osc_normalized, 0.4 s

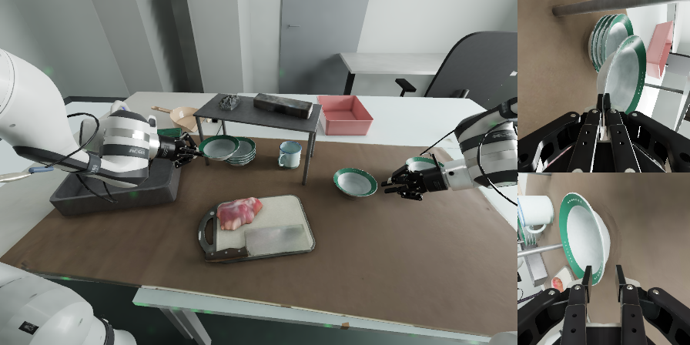R 535 -365 67, 30 73 -61, -24 -57 -79, 30. L 552 305 157, 59 -57 -57, 41 -39 82, 5. Camera -73 3 623, 75 11 -65, 12 -99 -2

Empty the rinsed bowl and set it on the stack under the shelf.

[0.028, 0.066, -0.054, 0.000, 0.000, 0.000, 0.31, 0.409, -0.196, -0.087, 0.005, -0.016, 0.061, 0.99]
